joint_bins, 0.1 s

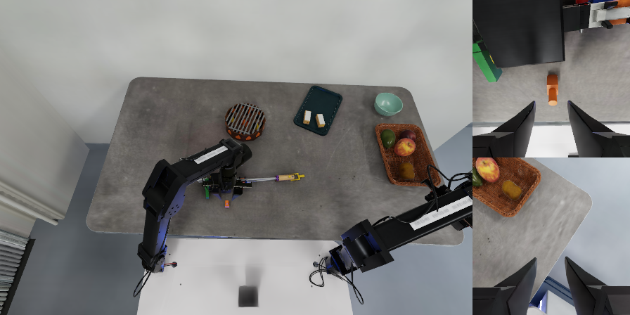R joints -70 71 88 -80 -10 -10, 115 -537 276, 24 -35 -91, -84 -55 -1, 33. L joints -42 114 87 -74 10 -40, 218 68 64, -27 2 -96, -4 -100 -1, 36. Camera -126 47 979, 49 -1 -87, 1 -100 2

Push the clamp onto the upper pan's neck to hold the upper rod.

128 128 128 128 128 128 100 127 127 124 132 127 127 109
